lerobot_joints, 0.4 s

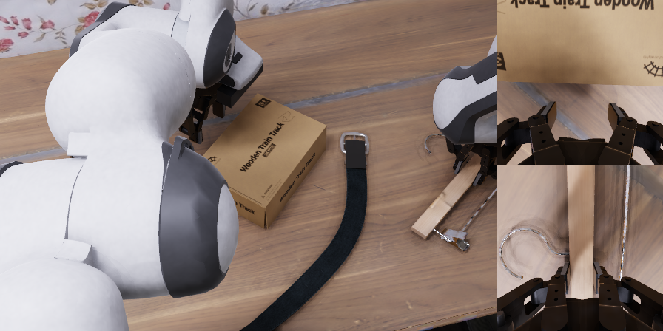R joints -14 26 -2 -125 1 152 -5, 536 -400 28, -1 -1 -100, -83 -56 1, 27. L joints -14 53 -7 -71 9 125 68, 721 14 58, 2 2 -100, -69 72 0, 61. Camera 20 115 871, 58 -14 -80, -24 -97 0
{"right_j1.pos": -13.9, "right_j2.pos": 26.4, "right_j3.pos": -1.6, "right_j4.pos": -125.3, "right_j5.pos": 0.8, "right_j6.pos": 151.5, "right_j7.pos": -4.9, "right_grip.pos": 31, "left_j1.pos": -13.5, "left_j2.pos": 53.3, "left_j3.pos": -7.2, "left_j4.pos": -71.1, "left_j5.pos": 9.0, "left_j6.pos": 124.8, "left_j7.pos": 68.2, "left_grip.pos": 72}

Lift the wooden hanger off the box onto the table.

{"right_j1.pos": -13.9, "right_j2.pos": 27.2, "right_j3.pos": -1.4, "right_j4.pos": -124.0, "right_j5.pos": 1.3, "right_j6.pos": 151.3, "right_j7.pos": -5.4, "right_grip.pos": 0, "left_j1.pos": -13.6, "left_j2.pos": 54.0, "left_j3.pos": -7.3, "left_j4.pos": -70.2, "left_j5.pos": 9.2, "left_j6.pos": 124.5, "left_j7.pos": 68.4, "left_grip.pos": 72}
